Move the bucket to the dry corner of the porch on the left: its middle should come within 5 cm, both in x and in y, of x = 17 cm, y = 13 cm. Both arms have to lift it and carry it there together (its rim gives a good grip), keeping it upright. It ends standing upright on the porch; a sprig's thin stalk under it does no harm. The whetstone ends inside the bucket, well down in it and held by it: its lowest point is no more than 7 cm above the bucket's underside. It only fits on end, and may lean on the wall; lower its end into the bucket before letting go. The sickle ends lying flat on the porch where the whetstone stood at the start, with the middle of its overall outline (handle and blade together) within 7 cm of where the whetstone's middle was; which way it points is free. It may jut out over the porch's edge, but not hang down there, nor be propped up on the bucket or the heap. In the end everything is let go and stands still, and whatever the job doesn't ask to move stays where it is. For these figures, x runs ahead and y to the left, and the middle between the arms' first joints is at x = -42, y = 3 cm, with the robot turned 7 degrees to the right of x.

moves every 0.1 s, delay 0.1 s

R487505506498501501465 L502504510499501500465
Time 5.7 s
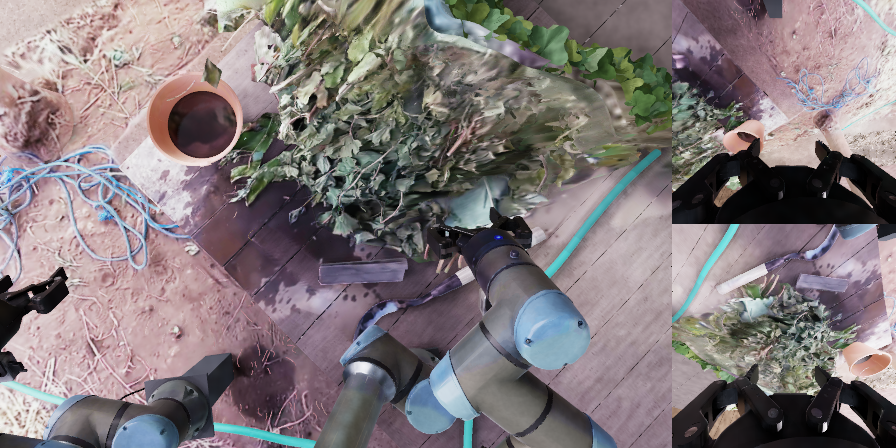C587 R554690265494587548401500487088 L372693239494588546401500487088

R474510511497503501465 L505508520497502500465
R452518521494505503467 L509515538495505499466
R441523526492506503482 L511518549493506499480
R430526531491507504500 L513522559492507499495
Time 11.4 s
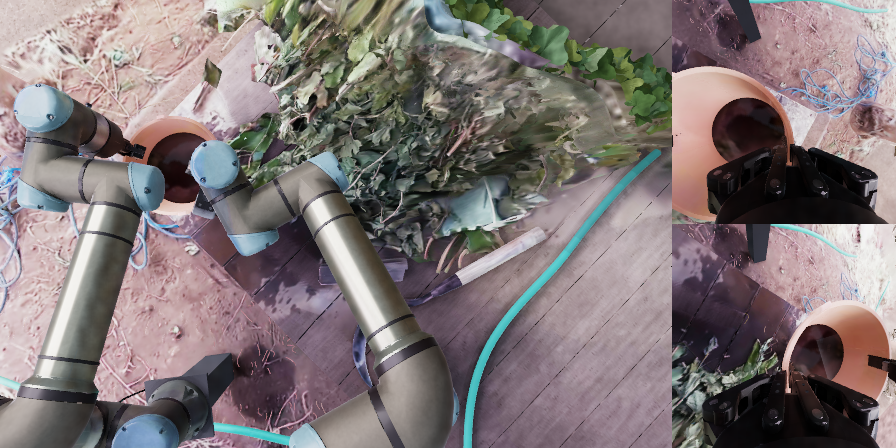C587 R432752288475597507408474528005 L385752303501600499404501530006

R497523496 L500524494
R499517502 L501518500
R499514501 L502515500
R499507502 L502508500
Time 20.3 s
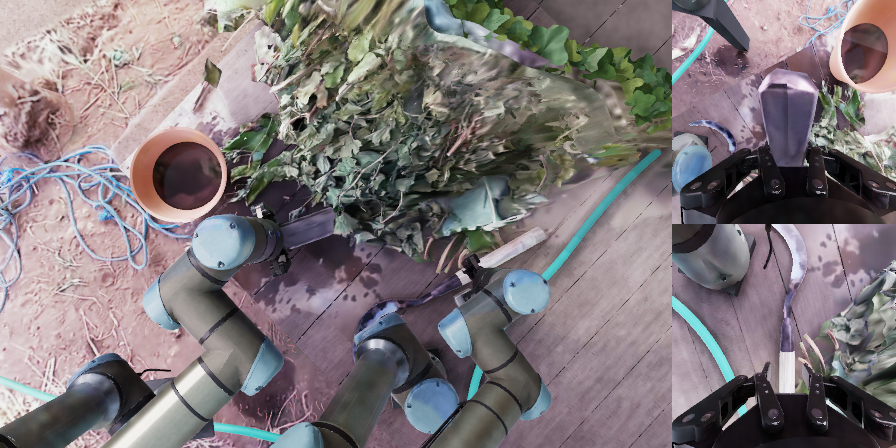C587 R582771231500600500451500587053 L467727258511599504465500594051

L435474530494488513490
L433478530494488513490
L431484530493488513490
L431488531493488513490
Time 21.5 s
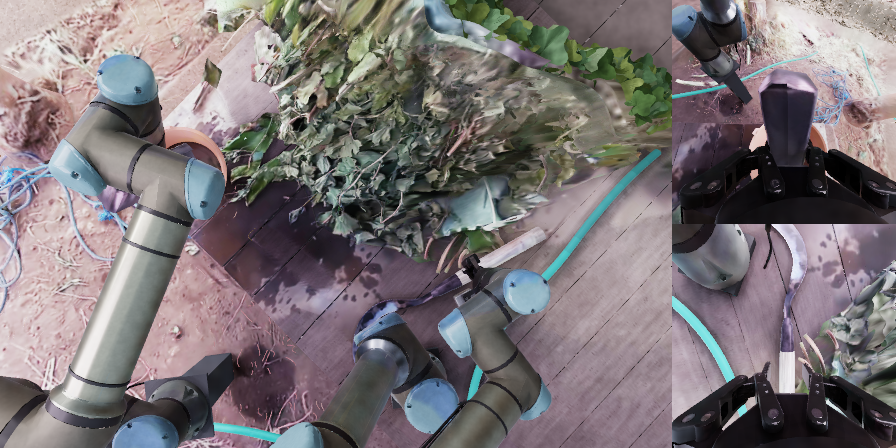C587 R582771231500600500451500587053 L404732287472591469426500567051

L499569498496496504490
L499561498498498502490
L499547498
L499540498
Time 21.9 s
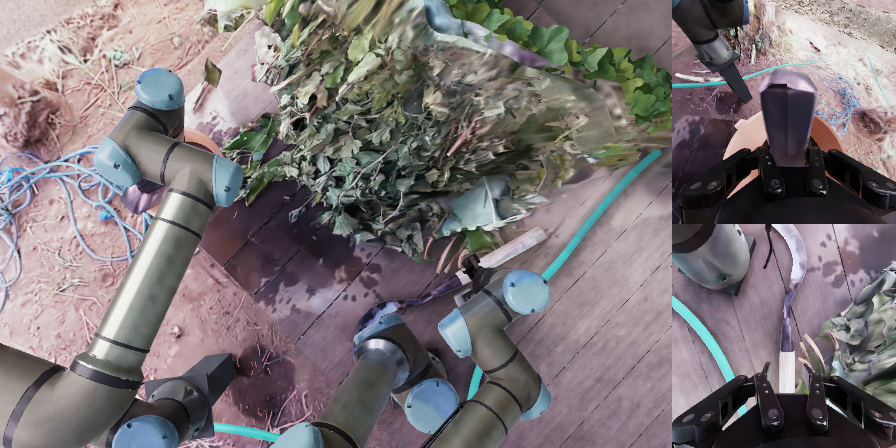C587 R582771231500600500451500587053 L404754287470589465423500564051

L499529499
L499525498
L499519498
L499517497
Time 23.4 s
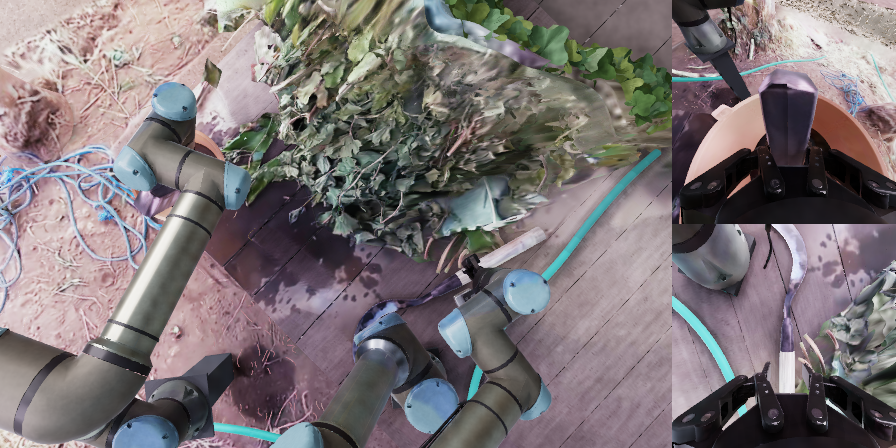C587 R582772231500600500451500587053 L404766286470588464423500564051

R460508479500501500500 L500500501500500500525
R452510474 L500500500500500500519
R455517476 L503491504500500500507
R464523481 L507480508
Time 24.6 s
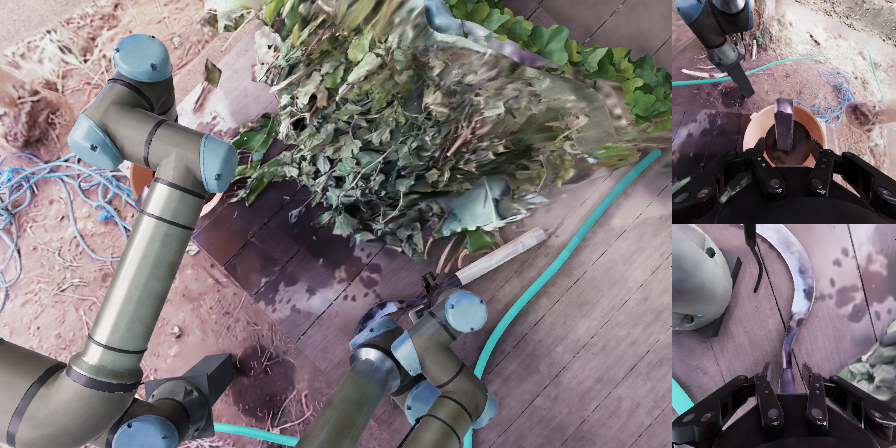C587 R561791220500600500452500588053 L409724294477593472424500565075

R500506500500500501460 L439478469508500493500
R500502499500500500460 L439485469507500494500
R499500499500500500460 L450492474505500495500
R499499499500500500464 L462494480504500497500
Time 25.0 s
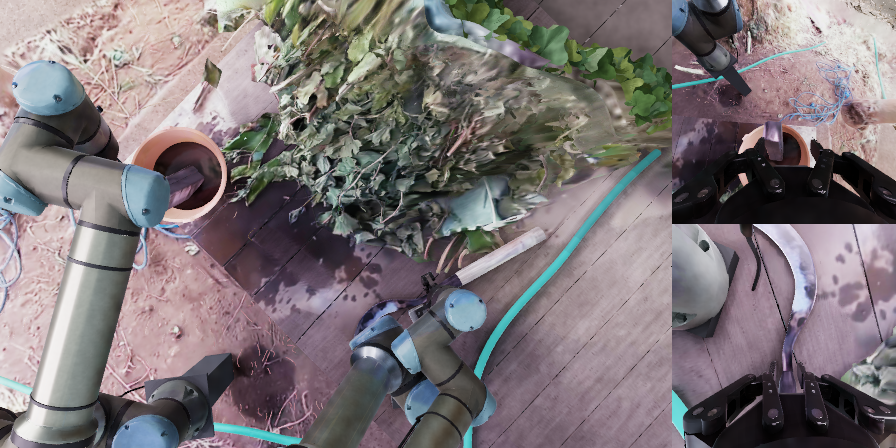C587 R561792220500600500452500588021 L387718282484597481424500565075

R499499500500500500480 L481497491
R500500500500500500480 L491498496
R500500501500500500480
hold
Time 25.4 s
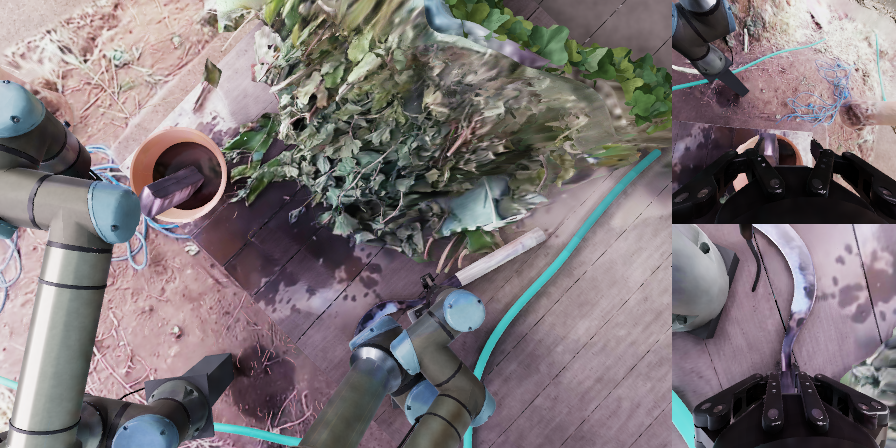C587 R561792220500600500452500588021 L382717280485597483424500565075

hold
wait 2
R501487499
R502475498
R503464498
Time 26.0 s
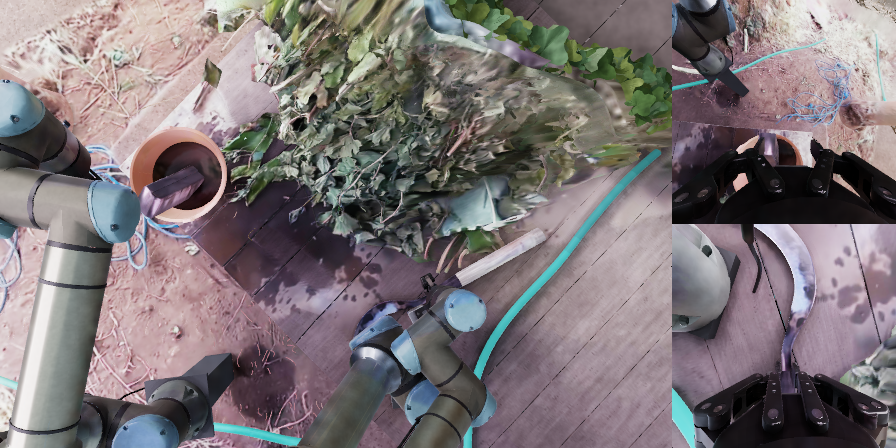C587 R561788220500600500452500588021 L382717280485597483424500565075

R502466497
R501478498
R501491499
hold
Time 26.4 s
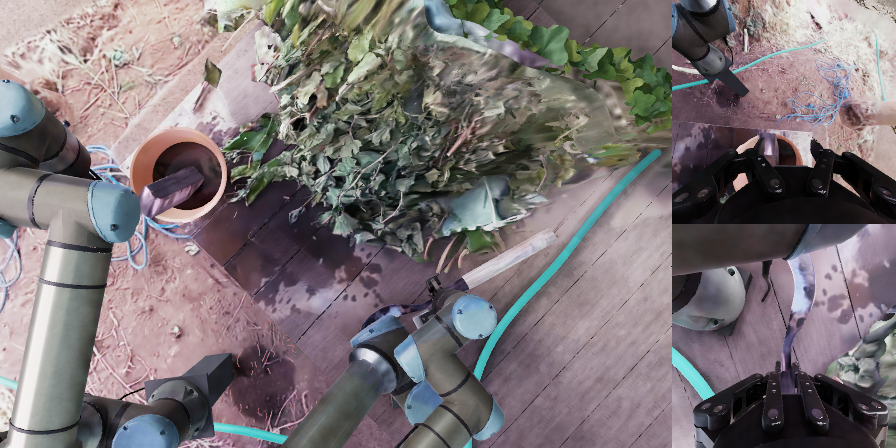C587 R562780219500600500452500588021 L382717280485597483424500565075

hold
R489500504500506500490
R478499509500511500490
R461499514500518500490
R455498517500521500490
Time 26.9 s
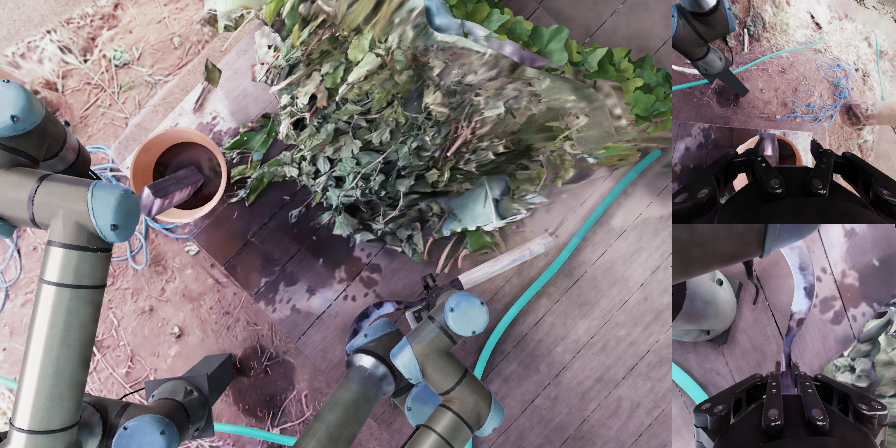C587 R555780222500600500463500593021 L382717280485597483424500565075

R449498519500524500490
R450498519500525500490
R449498519500525500490
R450499518500525500490
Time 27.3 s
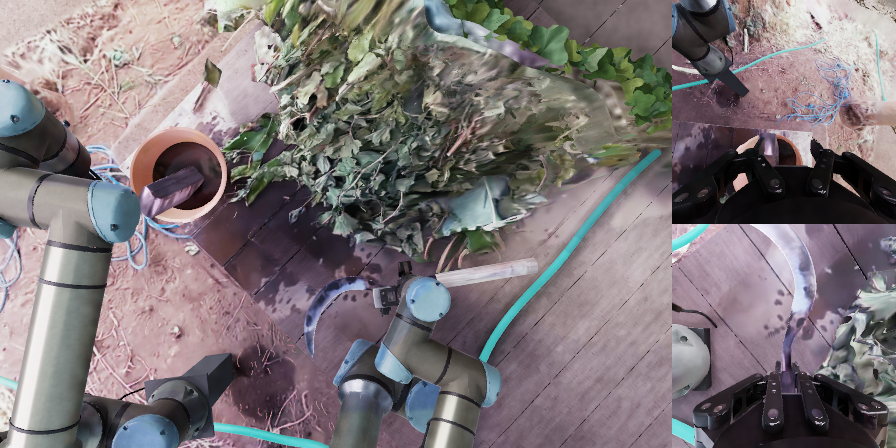C587 R537779228500600500493500600021 L382717280485597483424500565075

R450498519500524500490
R449499519500524500490
R450502519500523500490
R452506518500523500490
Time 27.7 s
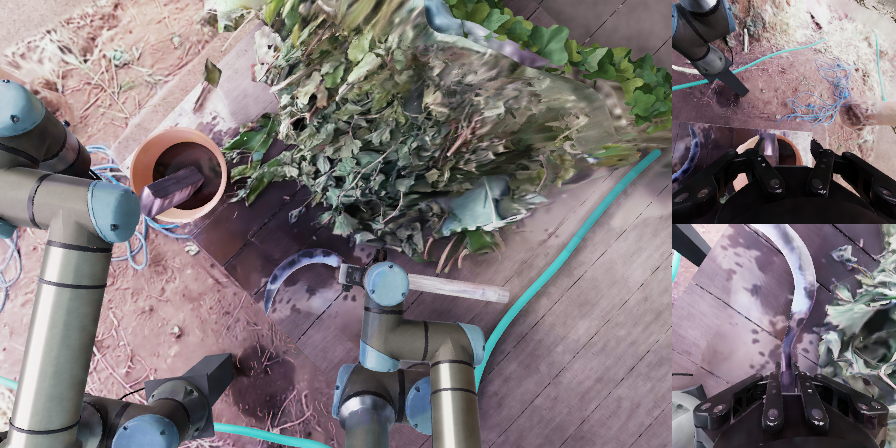C587 R518779235500600500523500597021 L382717280485597483424500565075

R467518512500516500490
R481527507500510500490
R495529501
R498524500
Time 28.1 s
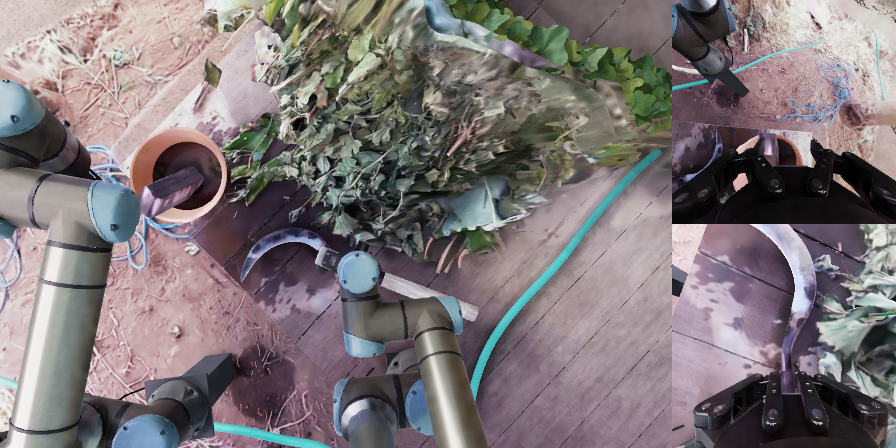C587 R510787239500600500538500592021 L382717280485597483424500565075

R500517499
R500514499
R500507499
R500503499
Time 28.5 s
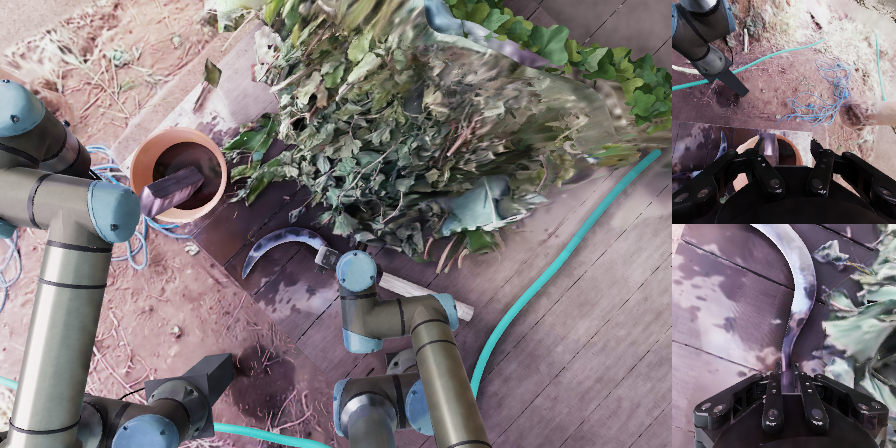C587 R510792238500600500538500592021 L382717280485597483424500565075

hold
hold
R500500500500500500528
R500500500500500500528
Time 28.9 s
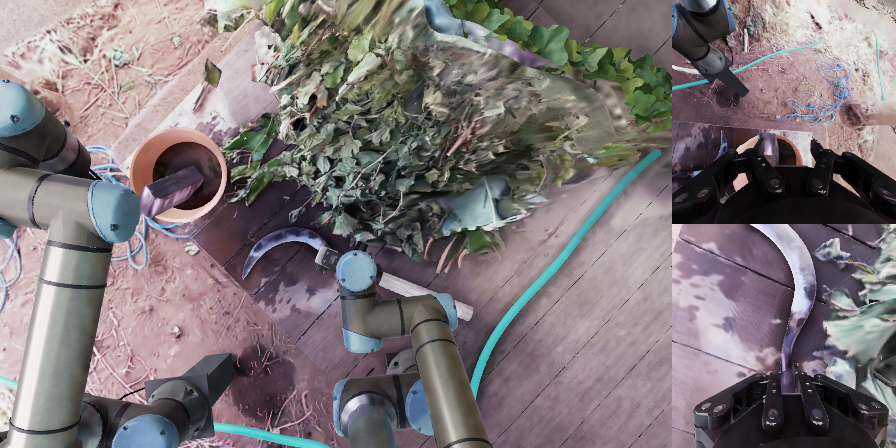C587 R510792238500600500538500592021 L382717280485597483424500565075

R500500500500500500528
R500500500500500500519
R500487500500500500507
R500475500
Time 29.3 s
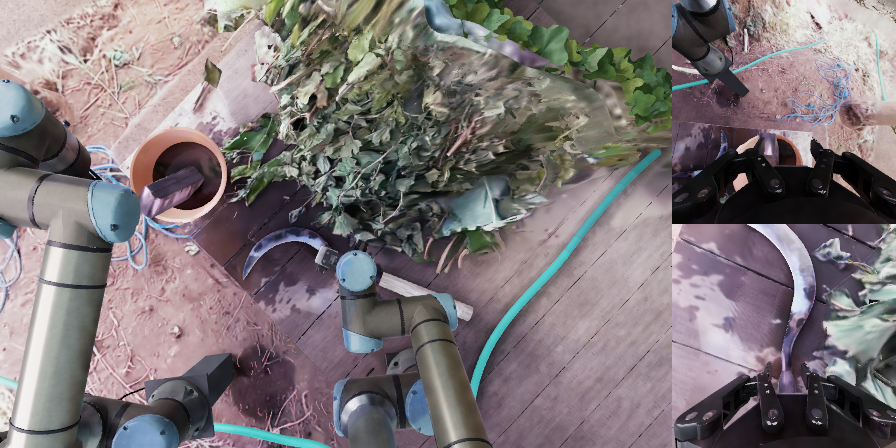C587 R510792238500600499538501592049 L382717280485597483424500565075

R500453501
R500442500
R500429501
R500426500
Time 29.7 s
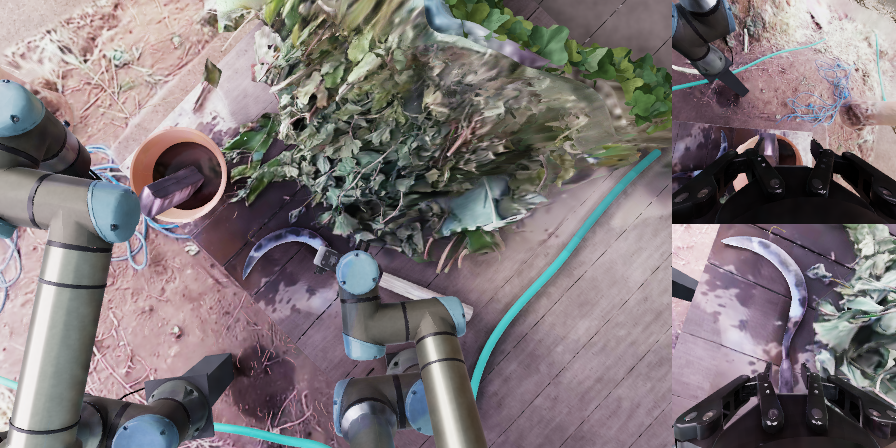C587 R510772238500600499538501592049 L382717280485597483424500565075

R500436501
R500449500
R499474500
R499488500
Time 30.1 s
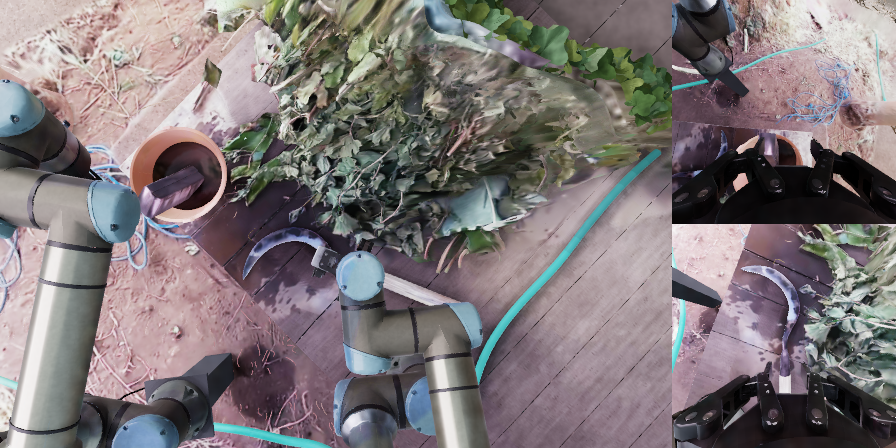C587 R510752238500600500538500592049 L382717280485597483424500565075

hold
hold
hold
hold
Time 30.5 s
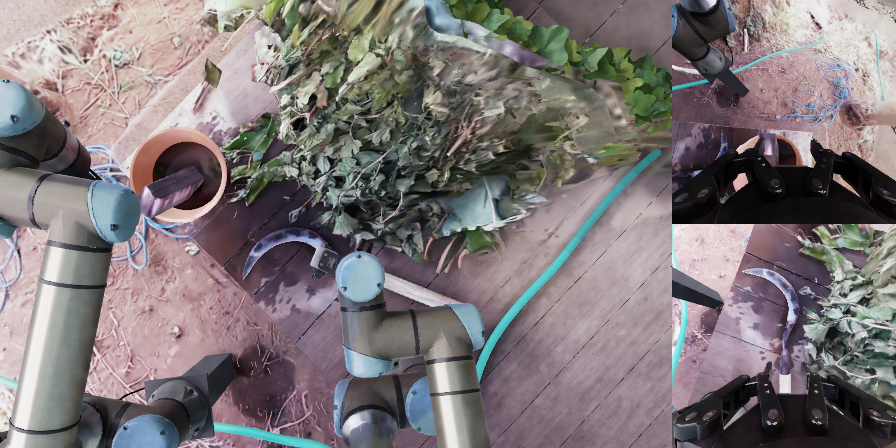C587 R509752238500600500538500592049 L382717280485597483424500565075

hold
hold
hold
hold
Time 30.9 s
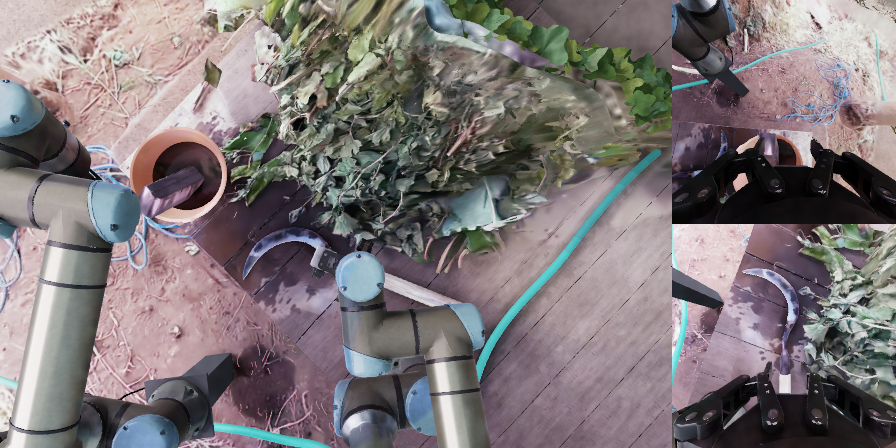C587 R509752238500600500538500592049 L382717280485597483424500565075

hold
hold
hold
hold
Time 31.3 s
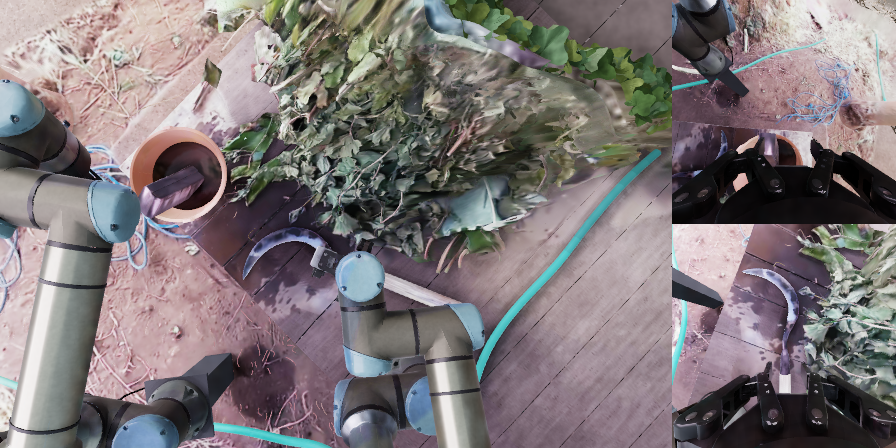C587 R509752238500600500538500592049 L382717280485597483424500565075

done
